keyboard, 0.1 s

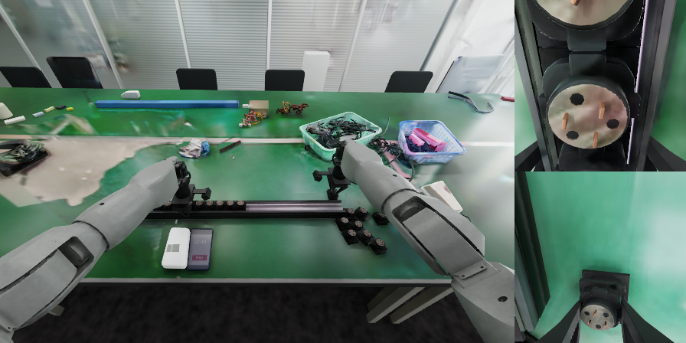R 342 677 638, 0 100 -2, 0 2 100, 32. L -280 689 545, 0 100 0, 1 0 -100, 65. Base. Camera 717, 0 66 75, 100 -1 0

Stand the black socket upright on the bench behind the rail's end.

R> x7 L> x6
